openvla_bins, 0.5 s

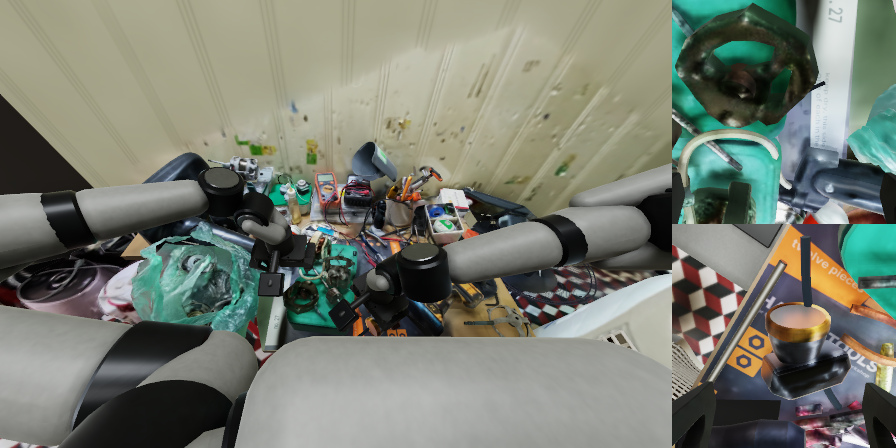R 90 201 488, 4 74 67, -54 -55 63, 67. L -116 107 515, -1 68 73, -100 -2 1, 89. Base. Camera 631, 0 -70 -72

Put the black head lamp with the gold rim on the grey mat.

130 123 123 127 130 128 191 128 128 128 128 128 128 253 128 128 128
